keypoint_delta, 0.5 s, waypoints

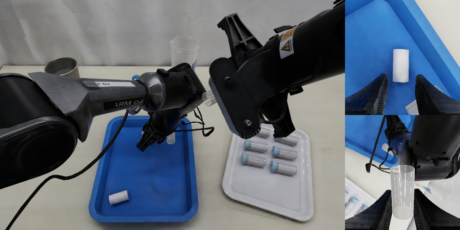R 82 237 273, -35 78 51, -45 -62 64, 22. L -40 466 375, -29 91 28, 57 -7 82, 31. Camera 506, 0 73 68, 100 -1 0

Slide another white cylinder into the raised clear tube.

R500500500490486514510514486 L498518503496502495502501502
